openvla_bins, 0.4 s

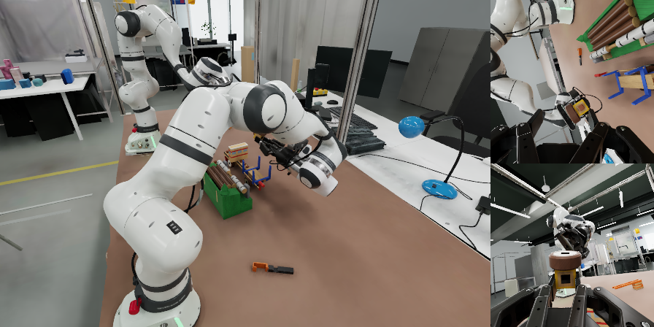R 64 -102 1030, -72 -56 40, 62 -26 74, 32. L -18 -203 1051, 38 77 -51, 9 52 85, 74. Camera 716, 0 -85 -53

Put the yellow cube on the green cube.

128 128 128 128 128 128 1 136 134 128 91 85 136 216
